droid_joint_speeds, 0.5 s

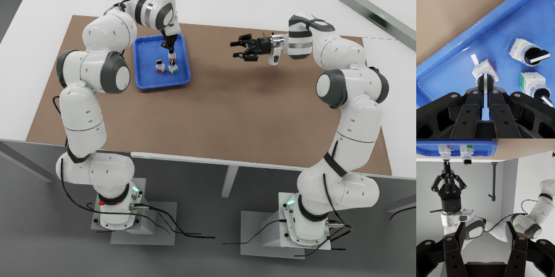R joints -5 40 16 -90 79 92 52, 607 -41 175, -25 97 0, -97 -25 0, 60. L joints -3 28 -18 -89 10 117 91, 671 253 81, 1 1 -100, -94 34 0, 6. Camera -283 16 1114, 43 2 -90, 8 -100 2

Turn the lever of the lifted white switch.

[0.00, 0.00, 0.00, 0.00, 0.00, 0.00, 0.00, 0.31, 0.01, 0.00, -0.02, 0.00, 0.01, 0.00, -0.01, 1.00]
